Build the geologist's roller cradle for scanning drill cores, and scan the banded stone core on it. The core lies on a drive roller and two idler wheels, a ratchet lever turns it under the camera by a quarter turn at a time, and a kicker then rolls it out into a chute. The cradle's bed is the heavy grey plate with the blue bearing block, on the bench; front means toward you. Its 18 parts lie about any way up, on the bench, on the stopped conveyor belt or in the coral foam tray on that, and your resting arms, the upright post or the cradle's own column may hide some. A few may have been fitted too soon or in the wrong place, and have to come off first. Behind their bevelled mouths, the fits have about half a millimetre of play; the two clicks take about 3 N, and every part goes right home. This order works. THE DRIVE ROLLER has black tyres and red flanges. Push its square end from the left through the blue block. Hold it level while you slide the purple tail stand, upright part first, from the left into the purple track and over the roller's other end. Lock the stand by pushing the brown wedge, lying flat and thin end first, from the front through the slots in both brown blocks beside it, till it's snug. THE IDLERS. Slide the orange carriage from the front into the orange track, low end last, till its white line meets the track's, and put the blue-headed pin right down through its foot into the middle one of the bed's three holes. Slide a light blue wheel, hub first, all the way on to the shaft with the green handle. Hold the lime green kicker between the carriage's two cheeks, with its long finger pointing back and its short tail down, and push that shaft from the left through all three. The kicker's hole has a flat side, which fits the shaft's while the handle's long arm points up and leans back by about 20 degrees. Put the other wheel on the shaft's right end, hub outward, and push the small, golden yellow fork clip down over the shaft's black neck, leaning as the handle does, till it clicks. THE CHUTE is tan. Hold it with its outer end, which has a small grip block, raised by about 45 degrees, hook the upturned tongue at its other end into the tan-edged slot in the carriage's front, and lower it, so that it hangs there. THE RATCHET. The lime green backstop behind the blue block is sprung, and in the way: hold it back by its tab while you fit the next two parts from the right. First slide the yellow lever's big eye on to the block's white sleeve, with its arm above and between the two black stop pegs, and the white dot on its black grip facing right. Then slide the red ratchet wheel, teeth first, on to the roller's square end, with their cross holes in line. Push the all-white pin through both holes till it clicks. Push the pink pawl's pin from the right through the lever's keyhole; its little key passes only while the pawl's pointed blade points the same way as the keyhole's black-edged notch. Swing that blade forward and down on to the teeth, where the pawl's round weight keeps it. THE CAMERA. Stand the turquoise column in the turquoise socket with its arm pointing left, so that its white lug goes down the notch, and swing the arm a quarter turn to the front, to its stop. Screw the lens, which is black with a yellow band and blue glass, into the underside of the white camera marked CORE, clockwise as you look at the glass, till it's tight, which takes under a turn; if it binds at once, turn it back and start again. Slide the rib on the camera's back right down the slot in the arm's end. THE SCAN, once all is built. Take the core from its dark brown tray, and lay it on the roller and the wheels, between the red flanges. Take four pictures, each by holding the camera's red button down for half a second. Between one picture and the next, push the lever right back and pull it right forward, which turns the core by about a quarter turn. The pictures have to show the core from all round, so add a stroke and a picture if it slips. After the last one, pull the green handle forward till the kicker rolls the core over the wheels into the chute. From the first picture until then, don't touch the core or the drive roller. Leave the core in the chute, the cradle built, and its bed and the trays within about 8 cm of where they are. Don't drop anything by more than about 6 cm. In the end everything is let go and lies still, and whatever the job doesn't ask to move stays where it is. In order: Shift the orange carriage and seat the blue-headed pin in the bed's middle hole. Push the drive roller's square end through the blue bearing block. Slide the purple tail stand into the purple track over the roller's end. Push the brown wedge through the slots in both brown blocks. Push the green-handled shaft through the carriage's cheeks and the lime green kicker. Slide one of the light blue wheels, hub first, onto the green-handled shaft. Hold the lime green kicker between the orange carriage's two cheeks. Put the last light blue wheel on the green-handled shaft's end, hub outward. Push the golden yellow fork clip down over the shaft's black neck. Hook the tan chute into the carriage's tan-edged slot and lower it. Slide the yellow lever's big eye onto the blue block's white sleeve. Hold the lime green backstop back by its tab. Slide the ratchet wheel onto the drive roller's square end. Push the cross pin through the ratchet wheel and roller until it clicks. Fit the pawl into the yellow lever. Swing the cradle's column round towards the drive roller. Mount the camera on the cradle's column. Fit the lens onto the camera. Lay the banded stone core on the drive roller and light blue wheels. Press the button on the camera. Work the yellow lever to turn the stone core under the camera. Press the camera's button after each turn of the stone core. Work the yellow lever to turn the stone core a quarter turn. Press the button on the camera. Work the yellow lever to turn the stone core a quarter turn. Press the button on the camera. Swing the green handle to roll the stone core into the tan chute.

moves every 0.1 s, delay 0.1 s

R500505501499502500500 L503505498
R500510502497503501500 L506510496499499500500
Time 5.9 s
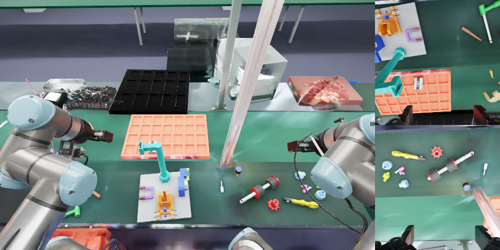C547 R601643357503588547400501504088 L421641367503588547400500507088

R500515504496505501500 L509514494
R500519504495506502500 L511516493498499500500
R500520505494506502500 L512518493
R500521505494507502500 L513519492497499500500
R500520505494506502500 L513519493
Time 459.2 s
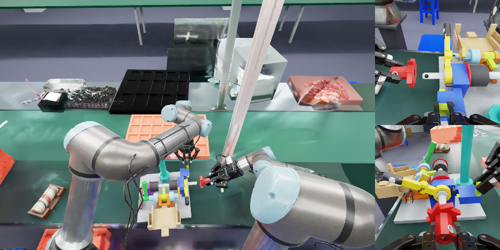C547 R523722367417554488490508599027 L501719384506573432400499491014

R496503500
R496503499
R496503499
R497503499
R497503499
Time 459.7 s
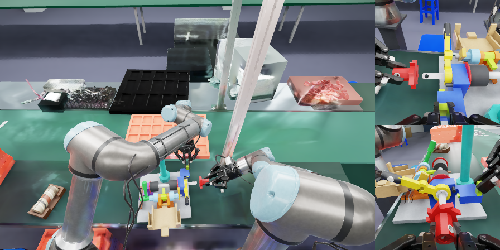C547 R522723367417554488490508599027 L501719384506573432400499491014

R497503500
R496503500
R497503500
R497502500
R498501499
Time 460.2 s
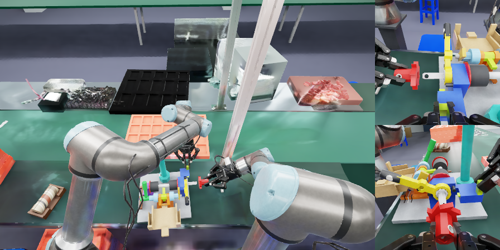C547 R521724367417554488490508599027 L501719384506573432400499491014

R498501499
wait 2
R497500500
R496500500502500500490
R496500500
R495500500
R495500500
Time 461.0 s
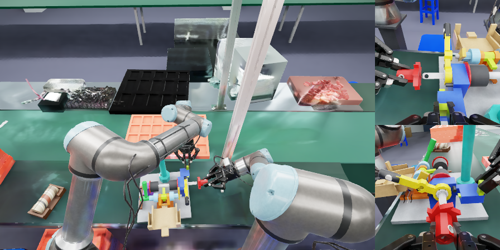C547 R520725366417554488490507599027 L501719384506573432400499491014

R495499500
R496499500
R496499500
R496499500
R497499500
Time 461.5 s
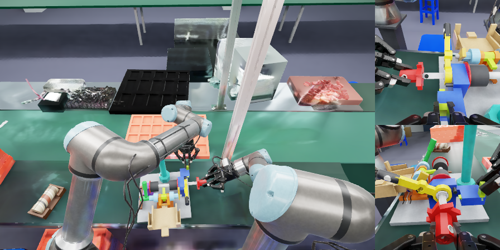C547 R519725366417554489490506599027 L501719384506573432400499491014

R497499500
R497499500
R497499500
R497500500
R497500500
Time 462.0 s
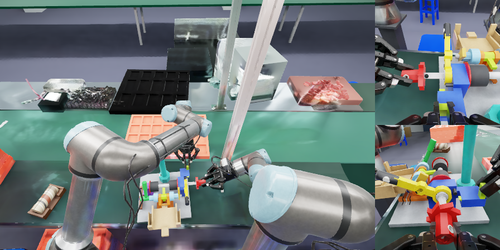C547 R518725366417554489491506599027 L501719384506573432400499491014

R496500500
R496500499
R496500499
R497500499
R497500500
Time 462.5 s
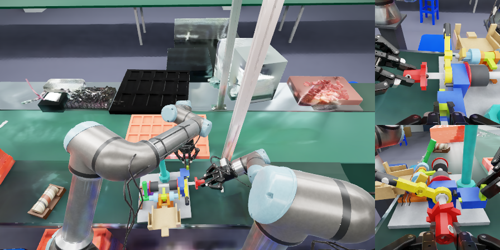C547 R517725366417554489491506599027 L501719384506573432400499491014

hold
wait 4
R499500500
R497500499
R494500499
R492500499
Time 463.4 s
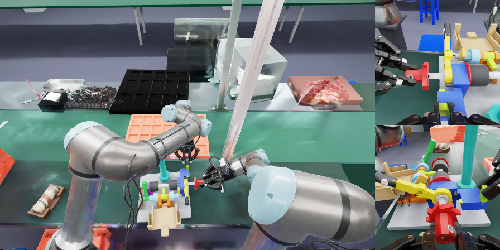C547 R515725366417554489490506599027 L501719384506573432400499491014

R493500499
R492500499
R492500499
R492500499
R492500499
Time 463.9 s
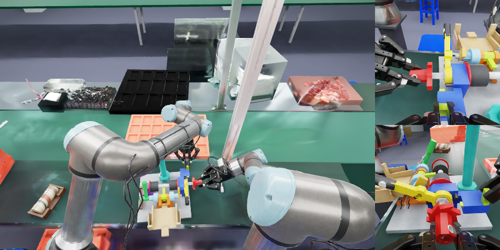C547 R513724366417554489490506599027 L501719384506573432400499491014

R492500499
R492500499
R494500500
R494500500
R494500500
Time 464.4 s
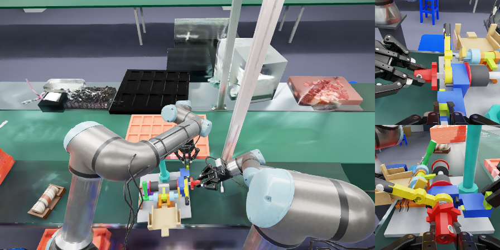C547 R511724366417554489490506599027 L501719384506573432400499491014

R495500500
R495500499
R495500499
R495500499
R496500499
